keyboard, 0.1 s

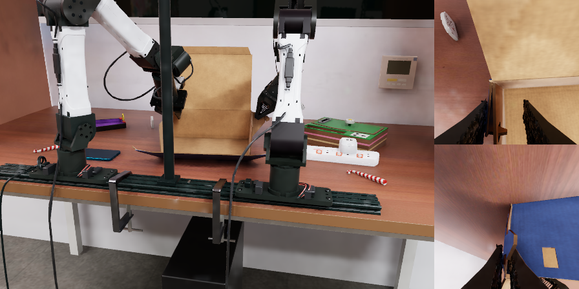R 136 279 1168, -48 84 26, -36 8 -93, 4. L -138 279 1166, 7 77 63, 99 4 -16, 33. Camera 367, 0 31 95, 100 -1 0

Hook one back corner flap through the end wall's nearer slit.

R> r1 x4 L> a2 w1 q1 x1
